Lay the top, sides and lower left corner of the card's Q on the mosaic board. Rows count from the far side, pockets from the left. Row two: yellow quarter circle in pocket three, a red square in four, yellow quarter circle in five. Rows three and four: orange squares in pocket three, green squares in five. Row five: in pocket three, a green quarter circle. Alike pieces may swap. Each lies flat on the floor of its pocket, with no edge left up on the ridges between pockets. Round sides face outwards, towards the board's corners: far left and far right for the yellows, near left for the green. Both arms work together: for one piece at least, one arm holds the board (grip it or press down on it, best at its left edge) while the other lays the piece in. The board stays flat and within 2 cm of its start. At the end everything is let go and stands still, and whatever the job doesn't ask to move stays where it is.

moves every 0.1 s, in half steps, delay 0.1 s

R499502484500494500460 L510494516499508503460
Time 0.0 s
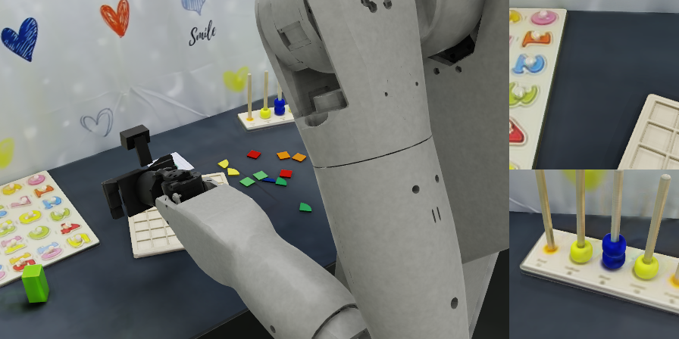C536 R536659542442537572578500563089e632647414 L440664465442540570578502563089e543648345

R498506471499490498460 L522492528496516506460
R497512437499478498460 L539478552496530512460
R497512417500468500460 L550468565495538516480
R497518387499458498471 L561458574491546522500
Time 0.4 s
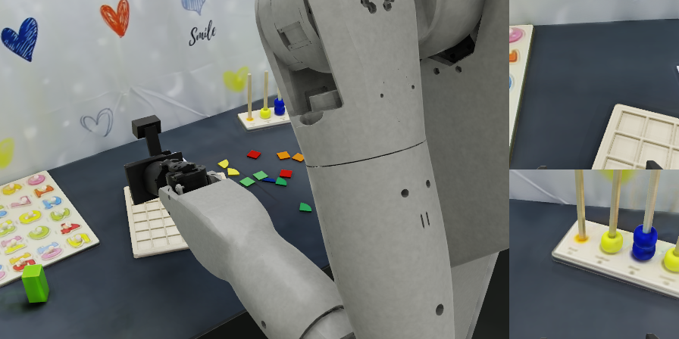C536 R534660531431536563568502573024e639644412 L447660475452538579587508549035e536648343

R504518427501474496487 L539470546493532517500
R500516415501470497500 L546466548494536519500
R500506451502480499500 L529482530494522513500
R497514417501468497500 L558480539491534516500
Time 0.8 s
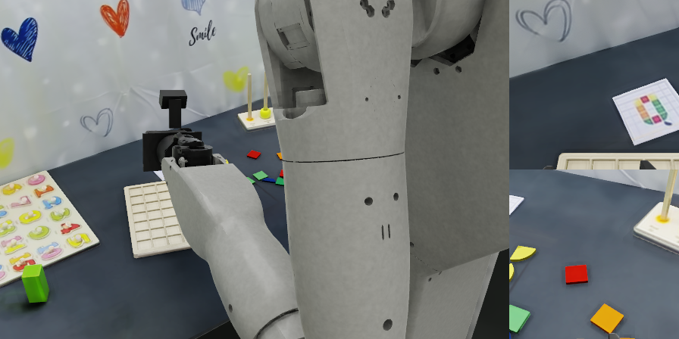C536 R532662513418535546550503587010e652637411 L459654486469537587595519525035e521649341

R503512448501480497500 L537480527493526515500
R496514415501468497500 L558468539490538520500
R501512447501480497500 L538482525493526515500
R497512417501468497500 L560472534491540524500
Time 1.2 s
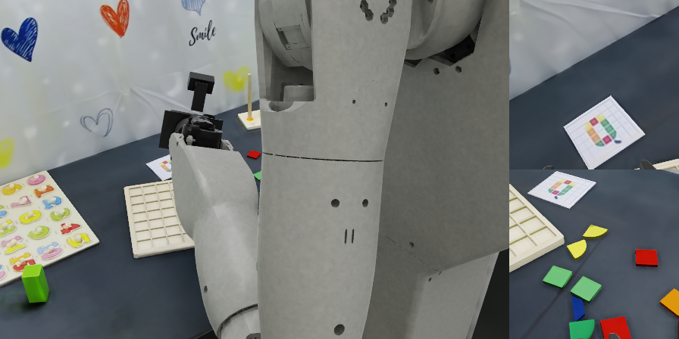C536 R531664499411535530533502594010e662631414 L469648493484539591595530503035e506649341

R495516394502460499500e567466547 L584466541486554532500
R491520363502448499500e572464562 L616472541477570538500e332474539
R497524363501448497500 L604462538480570545500e319468564
R496522385503454497500 L602474531475574551500e317460582
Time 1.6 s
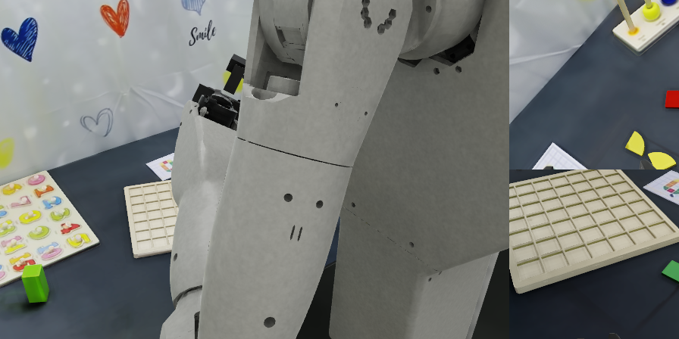C536 R529666478406534507508502600010e671627420 L484644499504544590588542476035e490647345

R495518400504460499500 L616486523471582557500e317452607
R495514424502470499500e522496562 L620498518466588562500e319446630
R495512442502476499500e517500562 L621506513463596570500e319438657
R501512466504482499500 L615520507456602581500e320428683
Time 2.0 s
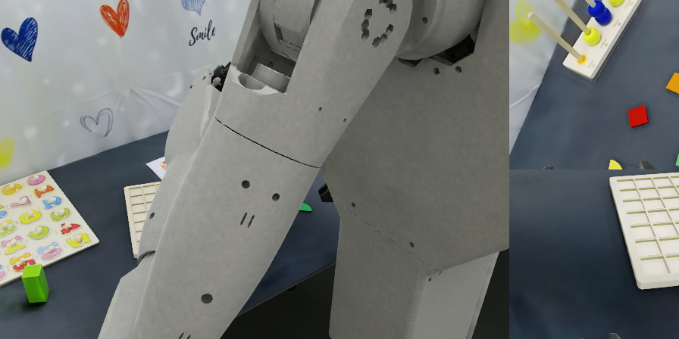C536 R527668455408533480479503598010e676625430 L499641503522554581566553447035e471644356

R500510483504488499500 L604530502455602583500e335426690
R498504494 L586534498456594581500e352426684
Re507498532 L570542495453594584500e361422692
R500504506e510498535 L551544493456586581500e377422682
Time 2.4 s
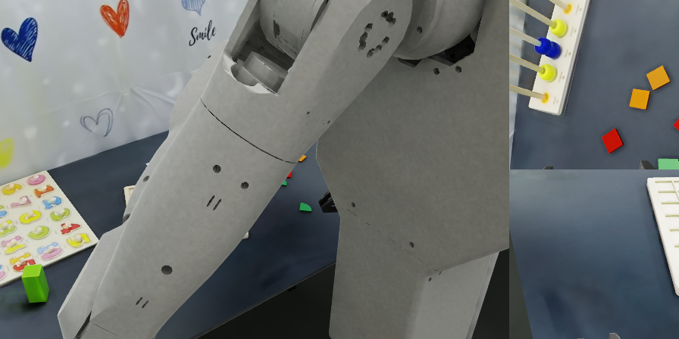C536 R527669452409533475475502597010e678625435 L511641504532565569541557428035e460640369

R503506508 L542548492453588586500e388420691
R503506509 L528546495458578580500e404424677
R501504508 L514550497454584588500e411416696
R499502504e507496527 L506550500450590595500e420404716
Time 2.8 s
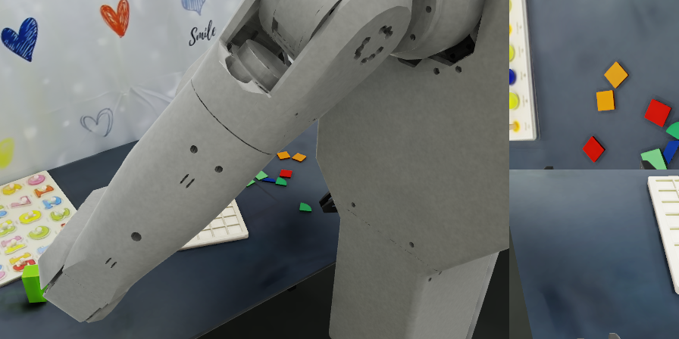C536 R527669453409533475474501596010e679624439 L517645503533579553510553415035e451635383

Re507496533 L489548504449590598500e424392721
L475546507449588602500e430380725
R503502503 L461538509450582600500e433370718
L449530511451578597500e439362709
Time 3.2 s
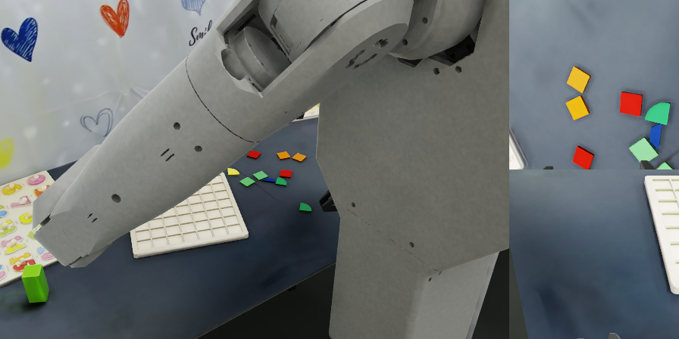C536 R527669454409533475474500597010e679624443 L521650503525591534477540411035e446629399

Re505496526 L443522513457568589500e443358691
Re507496532 L437514513462560581500e446358675
L439508515471548569500e456376642
R500500506 L443504513477536557500e466398611
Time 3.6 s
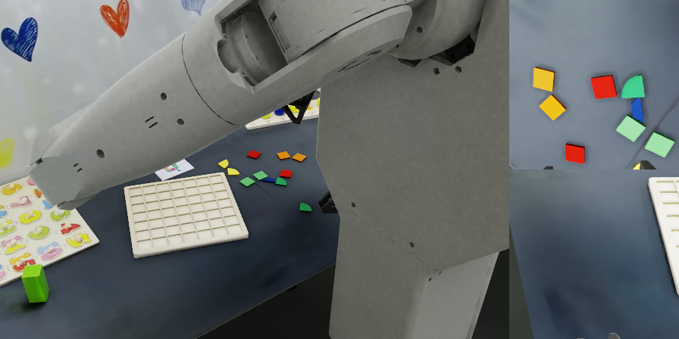C536 R527669453409534475474501596010e680624445 L519653503509598519451521415035e441619415

L452500514483524544500e476422582
L465496514491514529500e485446554
L479494513496506514500e492472526
L492498507
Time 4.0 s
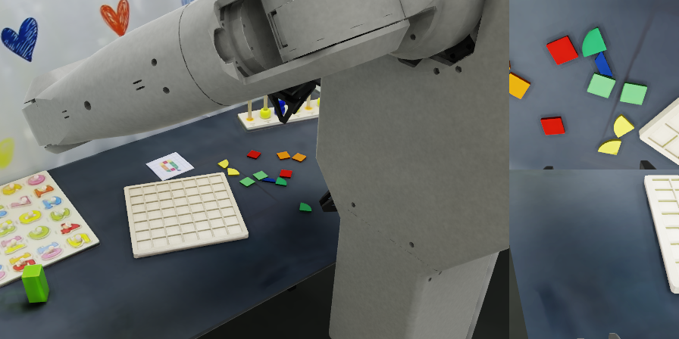C536 R527669453409533475474501597010e680624446 L513651505492599513440506420035e438609425

L497508499
L498510494
L497508497
L499508496
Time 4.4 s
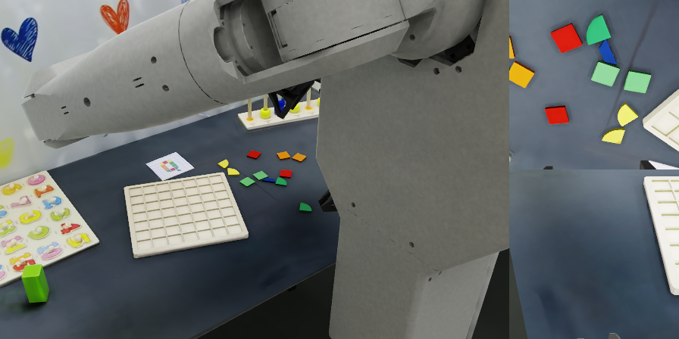C536 R527669453409533475474501597010e680624446 L513652505491599513440505420035e438608426

L499506496
L499504498
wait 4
L492500513499500498506
L483500525499498498506
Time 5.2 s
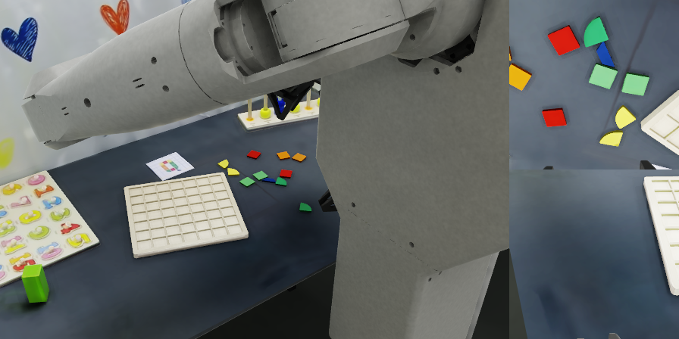C536 R527669453409533475474501597010e680624446 L513653505492599511440504420037e437608427

L468502553499496498505e487456530
L457498578499494496500e488444544
L438490610497492499500e495440559
L429480630499490498500
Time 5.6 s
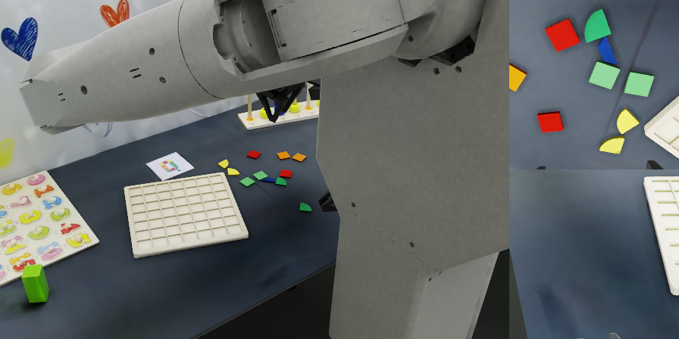C536 R527669453409533475474501597010e680624446 L505655516494600506443502418040e437603431

L440508614499492496500
L456538593496492495500
L478586548494492496500e527508529
L501614515494492496500e528526514
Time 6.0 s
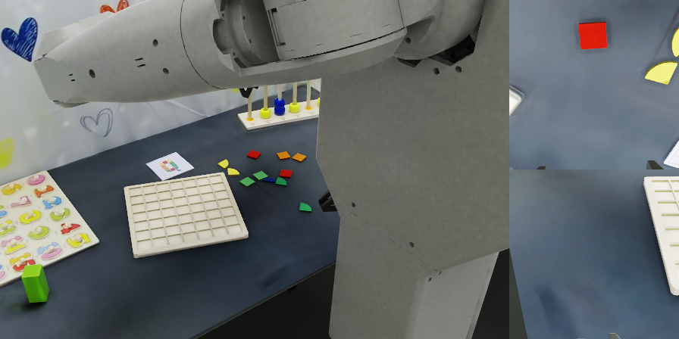C536 R527669453409533475474501597010e680624446 L494660536497600506449503414040e441601439

L507612496492494496500
L508600497494494496500
L506584504497494497500
L504574501
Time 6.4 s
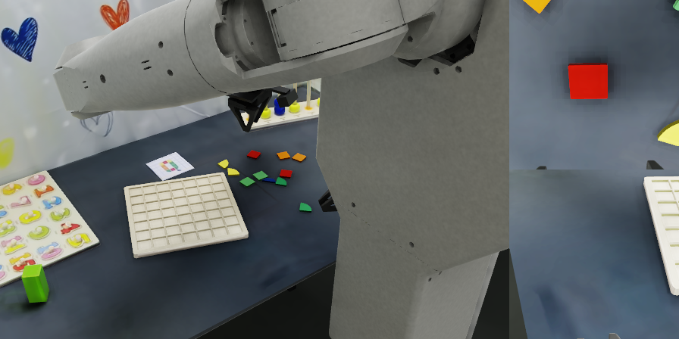C536 R527669453409533475474501597010e680624446 L495681535499600501453500412040e446607440

L507558502499498498500
L507548502e526534495
L504534501e521530495
L506526500
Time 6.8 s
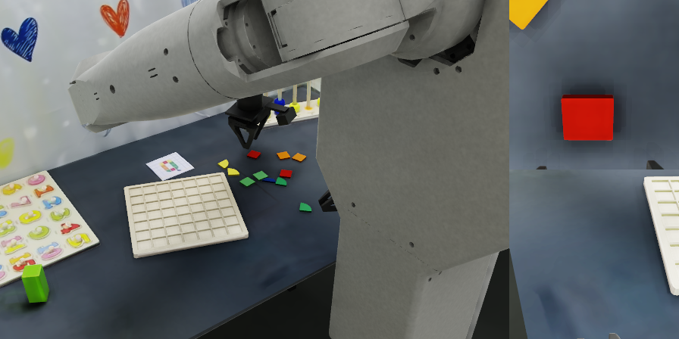C536 R527669453409533475474501597010e680624446 L495690535500600501454500411040e449611439

L504512501
L504502505
L504498505
L502496506
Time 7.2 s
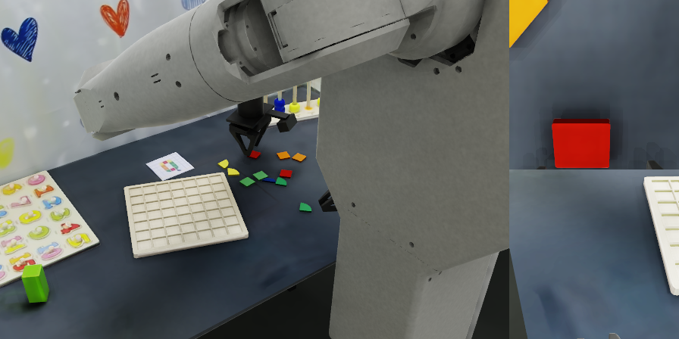C536 R527669453409533475474501597010e680624446 L496693534500600500454500411040e451614439

L502496506
L502496506
L501496504
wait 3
L501506502
L501512502500498500500
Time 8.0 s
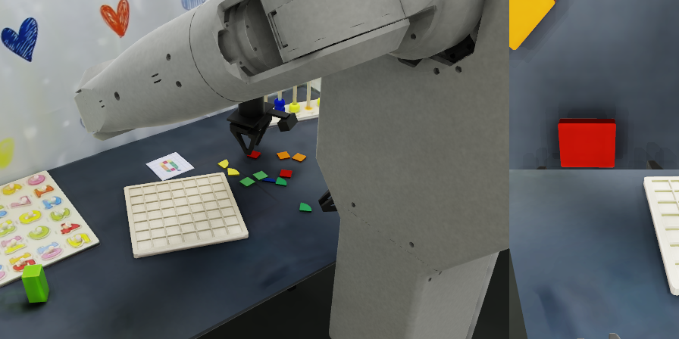C536 R527669453409533475474501597010e680624446 L496693535500600500453501412040e451614439

L501514502
L503514501
L504518499
L502518499
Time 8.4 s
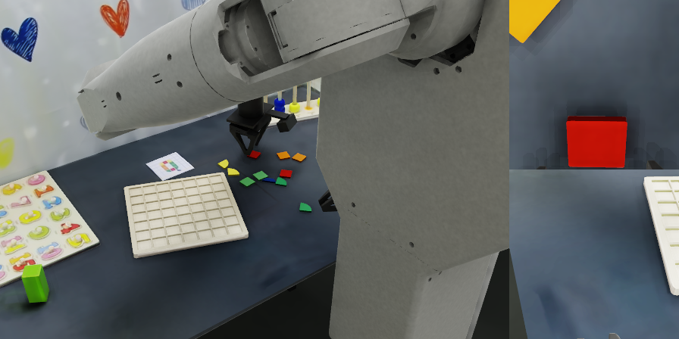C536 R527669453409533475474501597010e680624446 L496695536500600501454501411040e452614440

L502510499
L501506497
L501504497e505510496
L501504497
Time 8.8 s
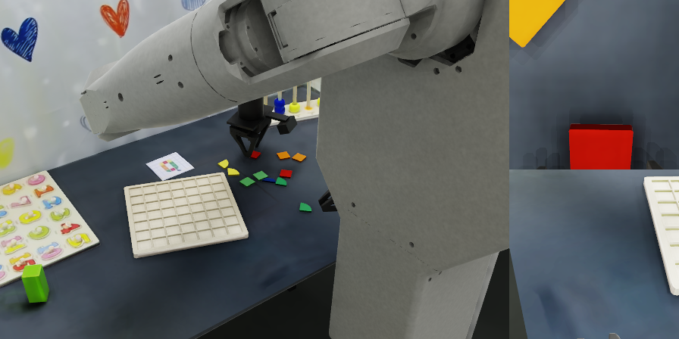C536 R527669453409533475474501597010e680624446 L496696537500600501454501411040e452615440

L504506494
hold
hold
hold
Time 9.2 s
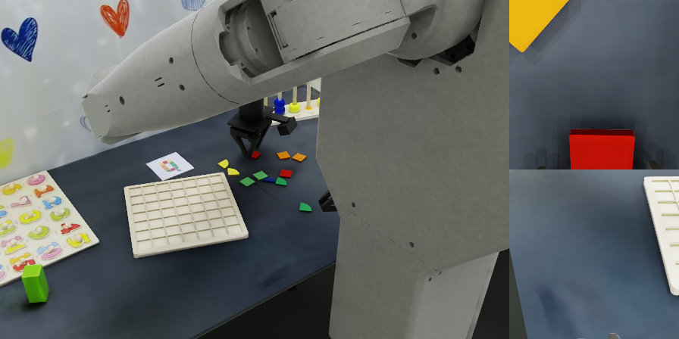C536 R527669453409533475474501597010e680624446 L496696536500600502454502411040e453616439

L499504496
L499510492
L499508492
L498510494
L497514497
L499514498
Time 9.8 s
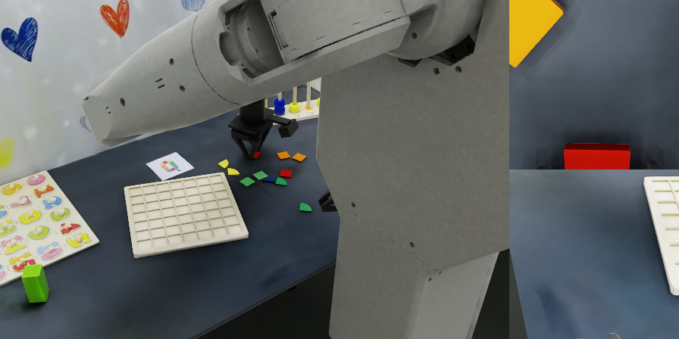C536 R527669453409533475474501597010e680624446 L497697536500600501454501411040e453616439

L497512497
L496512495
L496512495
L496512495
L497512497
L497512497
L497510497
L497510497
L496512495
L497510497
L497510497
L497510497
L497512497
L497508497
L497506497
L497506497500498500479
L497506497500500500479
L500506500502500499487
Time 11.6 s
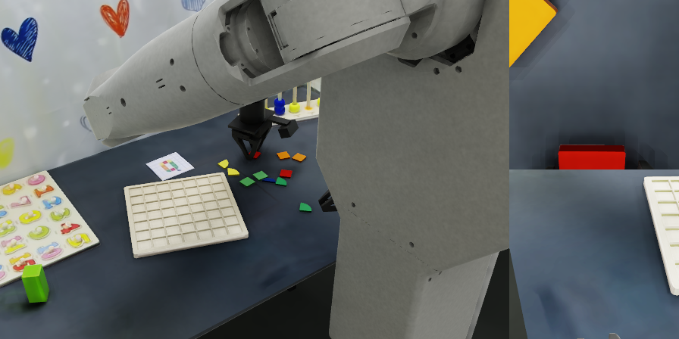C536 R527669453409533475474501597010e680624446 L496697535500600500454500411029e454617439

L503506501
L503506503
L503506503
L503506503502500499506
L501506502
L501506502
L498506501
L501506502
L501506502
L501506502
L500506500
L498506501
L501506502
L501506502
L501506502
L501506502
L501490502
L501474502
L482450485502516499500
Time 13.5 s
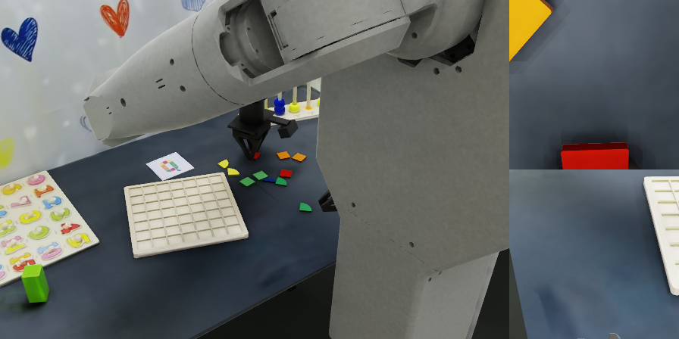C536 R527669453409533475474501597010e680624446 L497697535500600500454500411024e451615438

L464430470502532499500
L415446443500546500500
L381468425501552502500
L366486406501554504500e414466392
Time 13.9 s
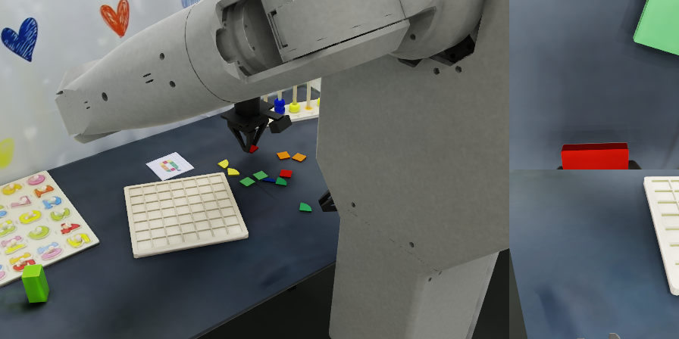C536 R527669453409533475474501597010e680624446 L492688528502600501433502426024e444611432

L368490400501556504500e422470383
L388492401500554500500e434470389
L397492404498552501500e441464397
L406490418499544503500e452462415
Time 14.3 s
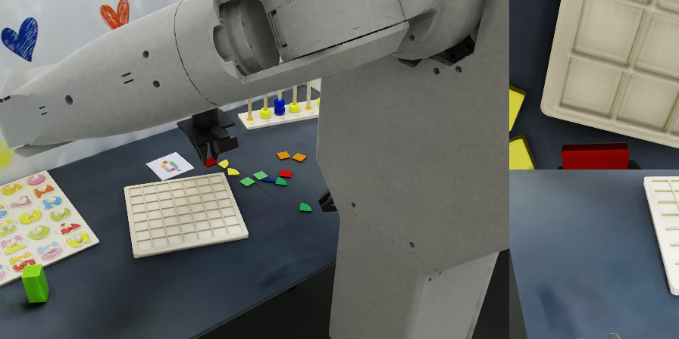C536 R527669453409533475474501597010e680624446 L471688512501600501411502454022e431605415

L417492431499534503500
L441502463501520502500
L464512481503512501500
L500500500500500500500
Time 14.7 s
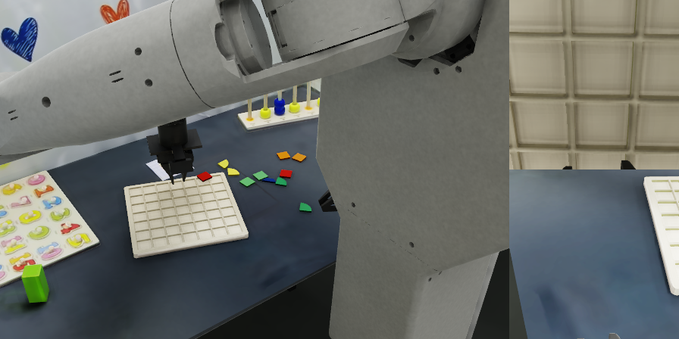C536 R527669453409533475474501597010e680624446 L457689499501600500403500474020e424601402

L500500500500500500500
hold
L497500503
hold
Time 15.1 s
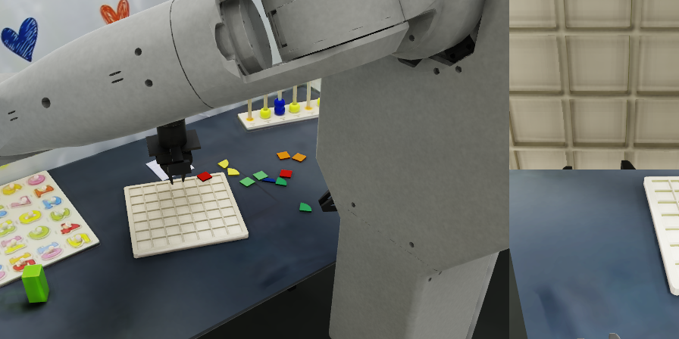C536 R527669453409533475474501597010e680624446 L458690500501600501403501475020e424601401

hold
L498496501
L499482503500500500515
L501470502500500500515
L497464503501500502510
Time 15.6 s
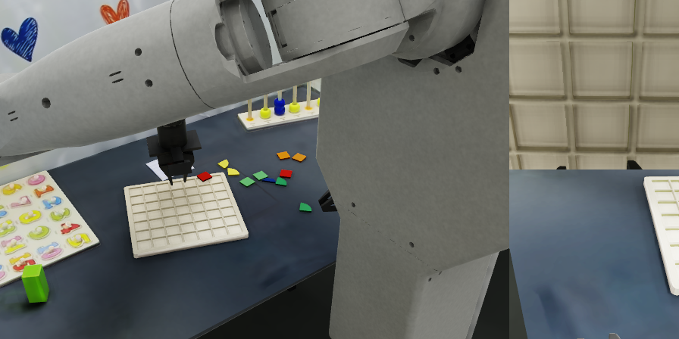C536 R527669453409533475474501597010e680624446 L459689499502600500403502475032e424601401

L495460504
L507472519503484501500e493480517
L522486533503468501500e505496532
L535488545501460502500
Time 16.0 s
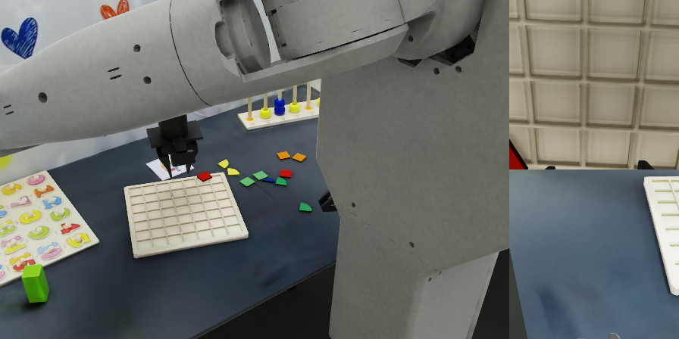C536 R527669453409533475474501597010e680624446 L459684501501600500407501464033e424599404

L552488554502460499500
L552498546502464499500
L541506534500470500500
L527520522498482501500e528536520
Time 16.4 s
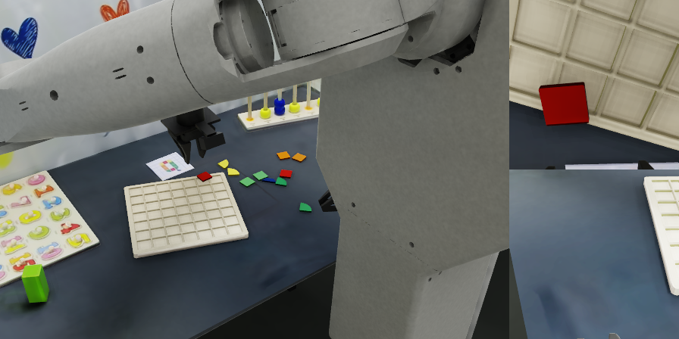C536 R527669453409533475474501597010e680624446 L467682510501600502419502441033e427602411

L518530515500490500500e525536511
L511532502
L505526496
L500510500
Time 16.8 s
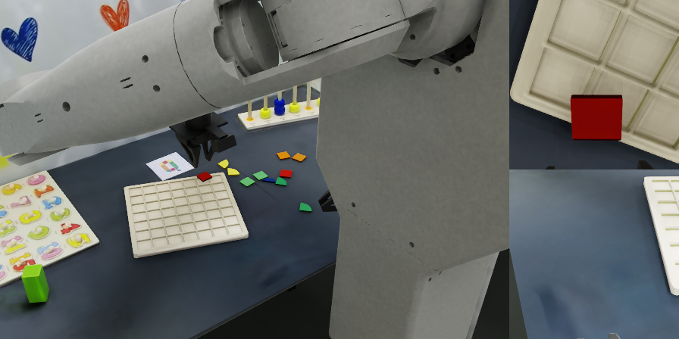C536 R527669453409533475474501597010e680624446 L469687511501600501422501438033e431607413

hold
L502496506
L501496504
L501496504
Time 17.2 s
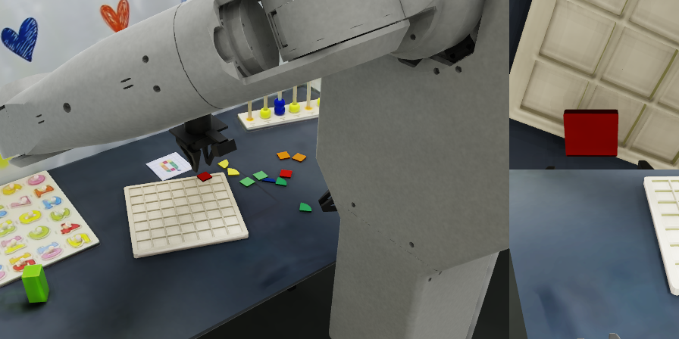C536 R527669453409533475474501597010e680624446 L469689511500600500422501438033e431607413

L499496503
L501498502
hold
L501510502
L501516502
L501520502
L501516497
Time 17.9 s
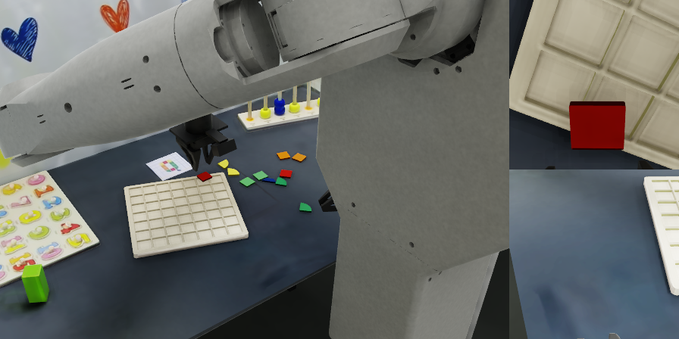C536 R527669453409533475474501597010e680624446 L469689512500600502422501438033e431607413

L503516497
L504516499
L502520499
L504520499
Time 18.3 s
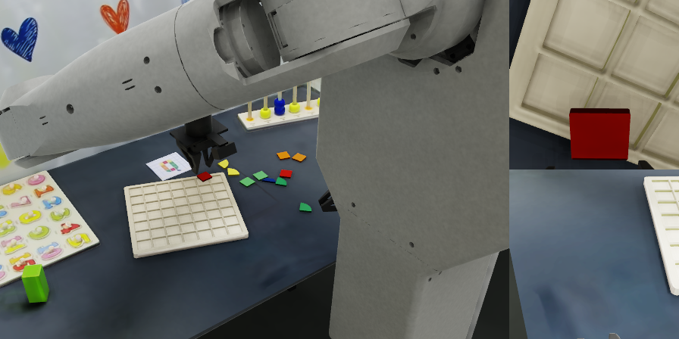C536 R527669453409533475474501597010e680624446 L469692513500600502422501437033e432608414

L503514497
L502508495e507512496
L501504497e505510496
L502506495
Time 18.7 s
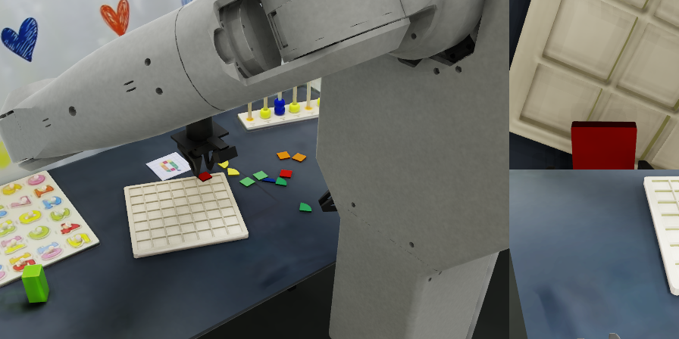C536 R527669453409533475474501597010e680624446 L470693513501600502422502437033e433610414

L501504496
L501502496
hold
L500504494
L499506490
L499510490
L497514491
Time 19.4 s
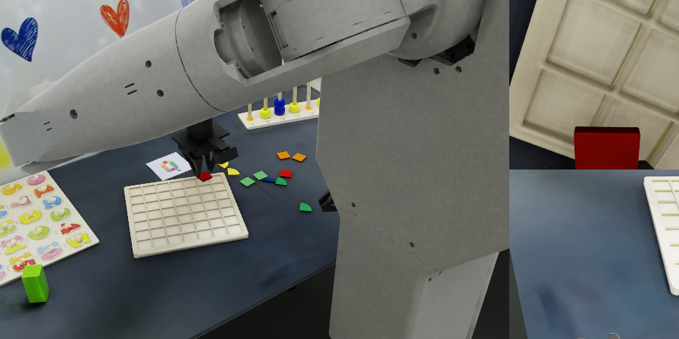C536 R527669453409533475474501597010e680624446 L470694512501600502422501438033e433610413

L495512491
L498506494
L496506495
L498506494
L498506494
L496506495
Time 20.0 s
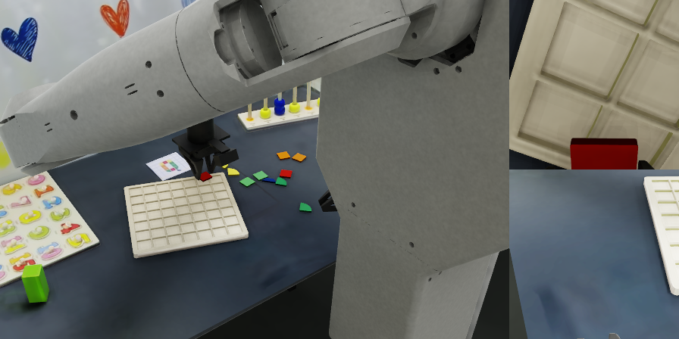C536 R527669453409533475474501597010e680624446 L470695512500600502422501438033e433611413

L498506494
L499506496
L499504496
L498506494
L499504496
L499504496
L499506496
L499506496
L498504494
L496502495
L496504495
L496508493
L496506493
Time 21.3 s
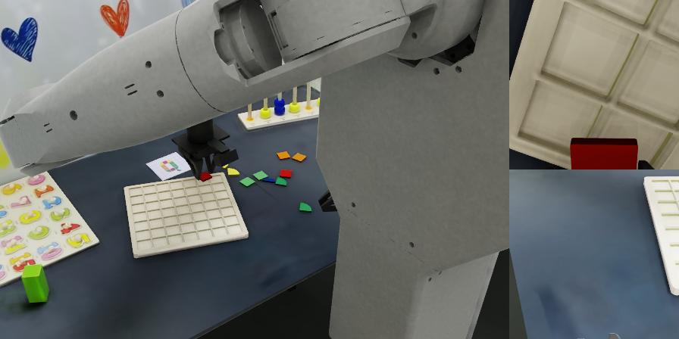C536 R527669453409533475474501597010e680624446 L470695512501600502422502438033e433611413

L496506493
L496506493
L496506493
L497506492
L496506493
L496506493
L496506493
L496506493
L496506493
L496506493
L496506493
L496506495
L496504493
L497502492
L497504492
L497508492
L500506494
L498506494
L497506492
L497506492
L497506492
L497506492
L498506494
L498506494
L498506494
L497506492
L498506494
L497506492
L498506494
L498506494498500501487
L498506494498500501487
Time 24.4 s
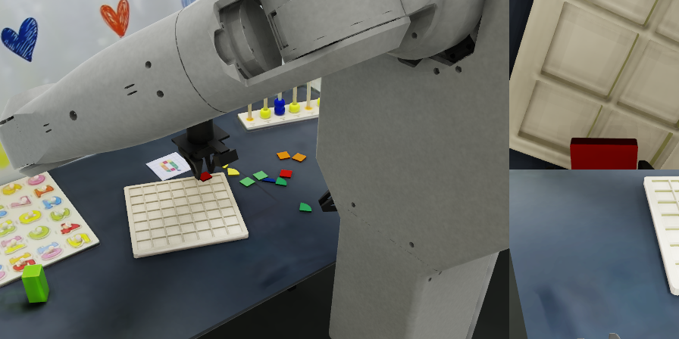C536 R527669453409533475474501597010e680624446 L470695512500600502422502438029e433611413

L500506494498500501491
L503506497
L503506497
L503506497
L503506497499500498507
L503506497
L503506497
L504506499
L503506497
L503506497
L503506497
L503506497
L503506497
L503506497
L503506497
L503506497
L503506497
L502498499
L501492504
L501478504
L499464503
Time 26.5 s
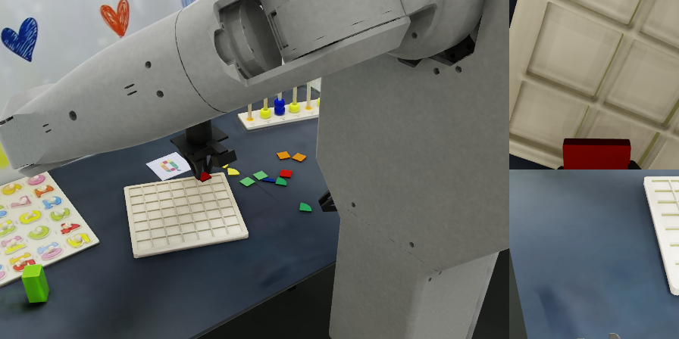C536 R527669453409533475474501597010e680624446 L469695511501600501421501438024e433610412

L490450495500516500500
L478444486501530502500
L461454478503536501500
L448472471503534503500
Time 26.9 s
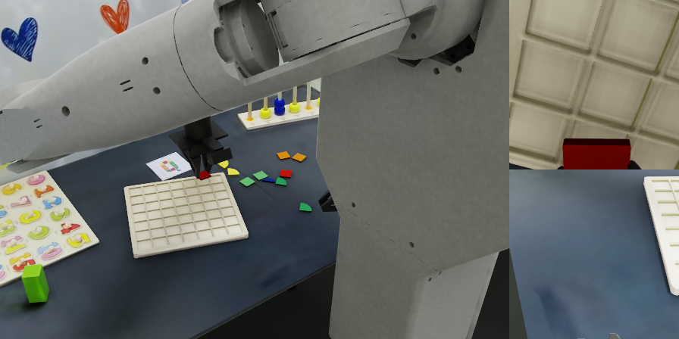C536 R527669453409533475474501597010e680624446 L468688507501600500412501452024e429607409

L462484477503520501500
L469492477501518502500
L477492483502522499500
L481492481502522499500
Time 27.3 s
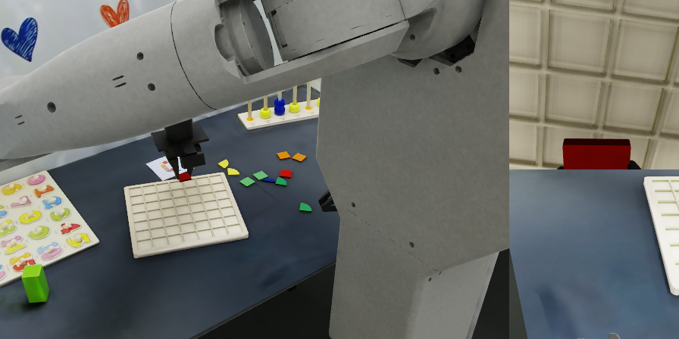C536 R527669453409533475474501597010e680624446 L461689501500600500405500467024e425603403

L483490487500514500500
L483498493501506502500e487478498
L491502503e491480505
L490500508503502501500
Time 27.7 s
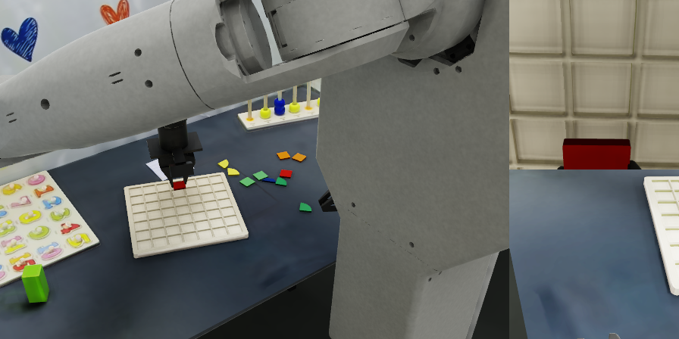C536 R527669453409533475474501597010e680624446 L459691496501600498403501474024e424601400

L490494514
L493498511
L499502511
L501504510
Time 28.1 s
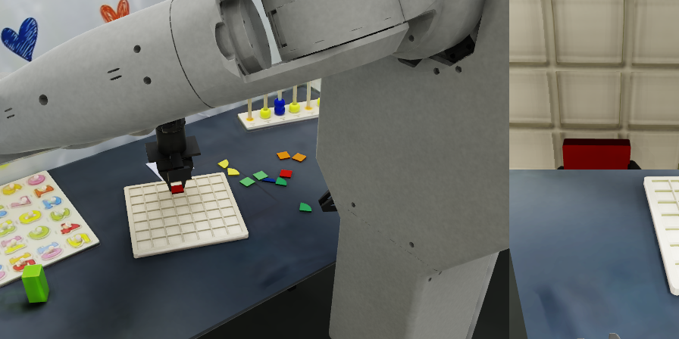C536 R527669453409533475474501597010e680624446 L457692497500600500403500474024e424601400

L501498510
L505494509
L505492509
L506492511
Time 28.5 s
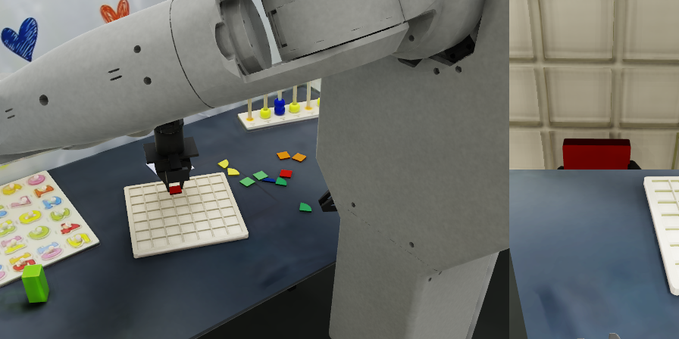C536 R527669453409533475474501597010e680624446 L456693497500600500403500474024e424601401

L506492511
L505494509
L502494506
L499496504
hold
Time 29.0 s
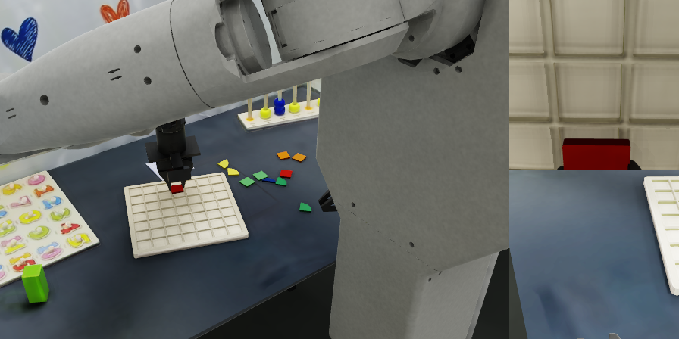C536 R527669453409533475474501597010e680624446 L457692498500600500403500474024e424601401

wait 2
L502504499
L506512498
L506510498
L504512499
L506516498
L503514497
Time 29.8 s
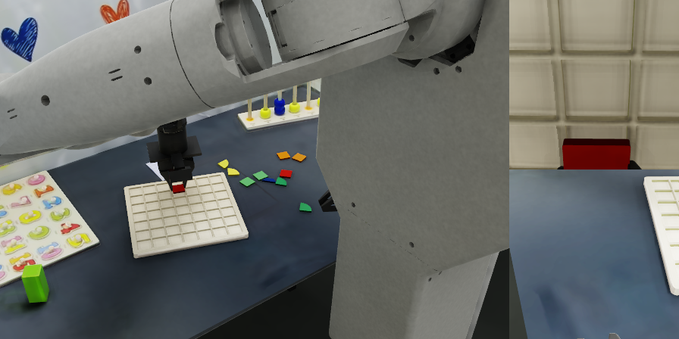C536 R527669453409533475474501597010e680624446 L457693498500600501403500474024e425601401

L503508497
L501504497
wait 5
L497500503
L495496504
L494494506
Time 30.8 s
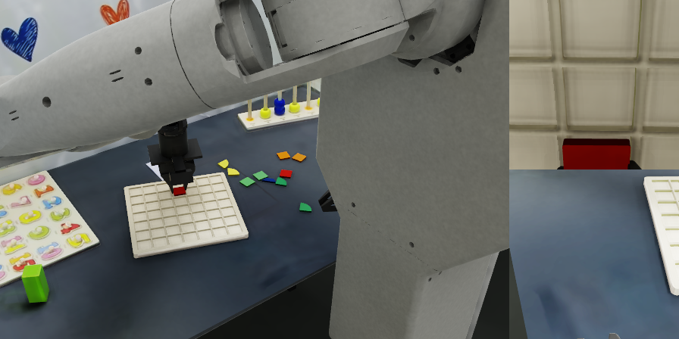C536 R527669453409533475474501597010e680624446 L457694498500600501403500474024e425602402

L494492508
L498494507
L501496504
L503496503
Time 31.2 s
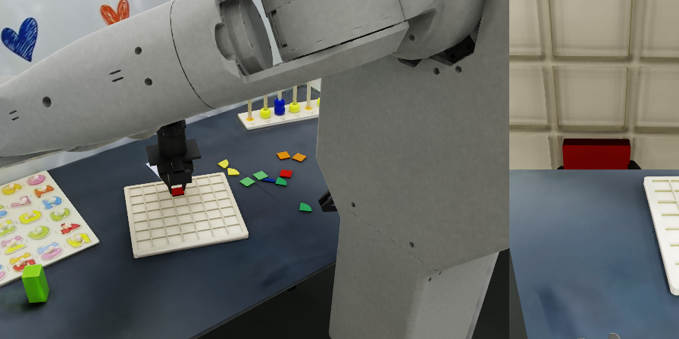C536 R527669453409533475474501597010e680624446 L457695498500600500403500474024e425602402

L501496502
L501496502
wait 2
L503498501500502500500
L503498501500504500500
L503498503
L503498501
hold
